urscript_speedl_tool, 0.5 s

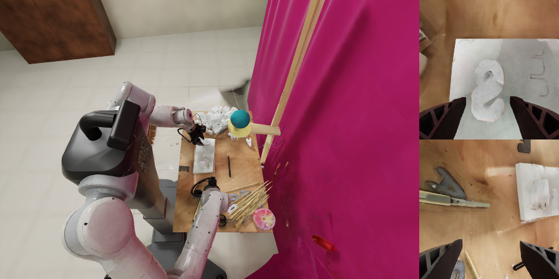R 10 958 355, -6 86 51, 9 -51 86, 56. L -49 1026 693, 42 91 -3, -7 0 -100, 45. Camera 1060, 0 82 57, 100 0 0

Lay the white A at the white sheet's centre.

speedl(in_tool([0.000, 0.000, 0.000, 0.00, 0.00, 0.00]), a=5) # right
rq_move(72) # right
speedl(in_tool([0.009, 0.000, -0.015, 0.00, -0.01, 0.01]), a=5) # left
rq_move(107) # left
